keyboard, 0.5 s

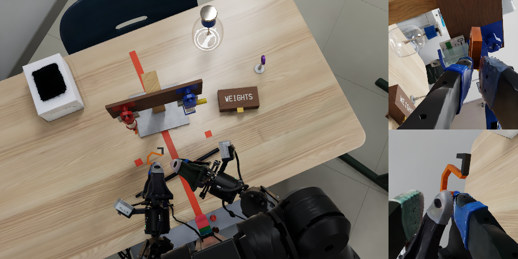R -41 874 133, -89 7 45, 21 94 26, 19. L -86 893 130, -3 -16 99, 31 -94 -15, 5. Camera 1105, 0 97 23, 100 0 0

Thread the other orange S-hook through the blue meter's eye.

R> d17 r42 s15 i3 e1 j15 x1 L> d11 r61 s14 i9 e5 l14 x5
